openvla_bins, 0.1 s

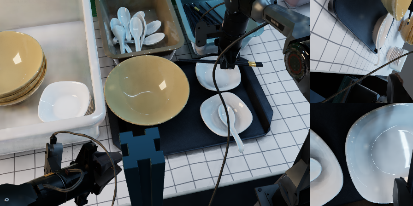R 188 -110 882, 1 54 84, 8 -84 54, 12. L -81 121 654, 69 -21 69, 23 -85 -48, 24. Camera 763, 0 -54 -84

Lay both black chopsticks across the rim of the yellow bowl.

115 130 120 132 117 113 19 128 128 128 128 128 128 65
